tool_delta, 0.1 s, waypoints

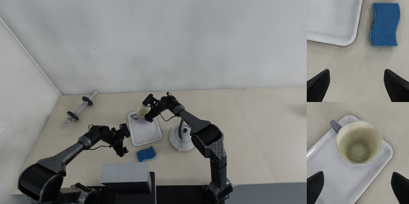R -35 745 507, -41 86 29, 56 -1 83, 99. L -188 776 315, 27 95 12, 42 0 -91, 79. Camera 887, -2 78 62, 100 3 0

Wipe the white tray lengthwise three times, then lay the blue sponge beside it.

R500501494500499501501 L499497495501501500501
